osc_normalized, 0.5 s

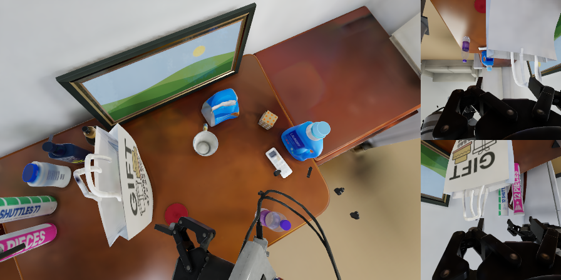R 335 85 480, 17 81 -56, -98 21 1, 88. L 295 281 445, 42 -72 -56, 86 51 0, 88. Camera 448 35 904, 22 -10 -97, 5 -99 12

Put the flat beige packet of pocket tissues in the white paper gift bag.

[0.001, -0.002, 0.000, -0.011, 0.005, 0.002, -0.99, 0.000, 0.000, 0.000, 0.000, 0.000, 0.000, -1.00]
